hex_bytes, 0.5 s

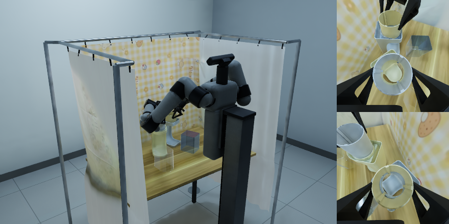R 22 758 2004, -66 71 -25, -35 2 94, 80. L -62 743 1849, 36 71 61, 86 0 -50, 82. Camera 981, 0 34 94, 100 0 0

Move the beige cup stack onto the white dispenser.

7B77FD8498008008002AF7BD8058478008008002AC
